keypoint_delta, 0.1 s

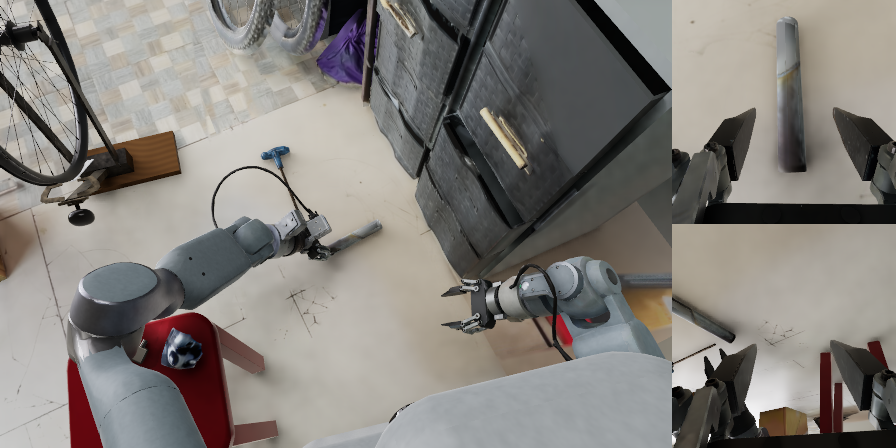R 227 952 195, -54 84 5, -8 1 -100, 59. L -9 1102 406, 56 77 30, 48 0 -88, 59. Camera 1194, 0 93 38, 100 0 0

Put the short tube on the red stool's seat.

R500500500500500504500500496 L504504500499500507501500498
